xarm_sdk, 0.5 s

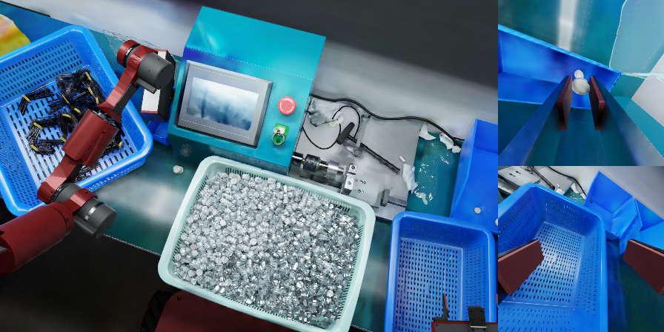R 394 -424 168, 79 -1 -61, 28 -88 37, 92. L 673 367 67, 22 -7 -97, 95 22 20, 19. Camera 173 -26 1096, 35 12 -93, 33 -94 0
right.set_servo_cartesian([394.5, -423.5, 168.3, 148.5, -44.2, 40.7])
right.set_gripper_position(849)
left.set_servo_cartesian([672.8, 366.8, 66.7, 168.4, 6.5, 101.9])
left.set_gripper_position(171)

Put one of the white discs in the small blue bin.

right.set_servo_cartesian([394.7, -423.5, 168.5, 148.6, -44.2, 40.6])
left.set_servo_cartesian([678.1, 362.1, 33.9, 170.0, 7.8, 102.4])
left.set_gripper_position(55)
